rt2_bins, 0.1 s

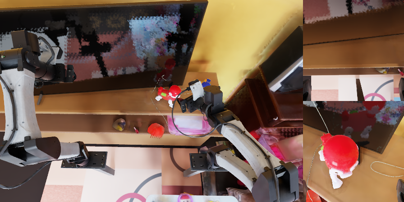R 284 -180 309, 72 43 -55, 52 -85 2, 98. L 278 359 453, 45 -1 -89, 1 -100 1, 98. Camera -128 -8 1015, 47 0 -88, 2 -100 1

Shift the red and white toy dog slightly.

0 129 131 126 129 127 130 0 128 128 128 128 128 128 0
